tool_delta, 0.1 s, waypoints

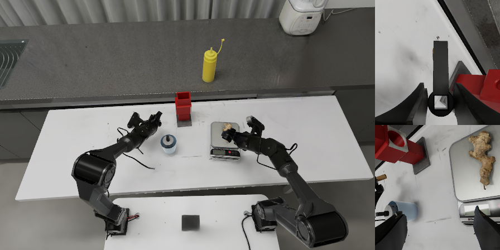R 172 805 435, -48 69 55, 76 64 -14, 68. L -153 883 559, 17 68 72, 55 -67 50, 25. Camera 983, -1 85 53, 100 1 0

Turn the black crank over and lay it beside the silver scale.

R506458528510482522495 L481525487495483475475
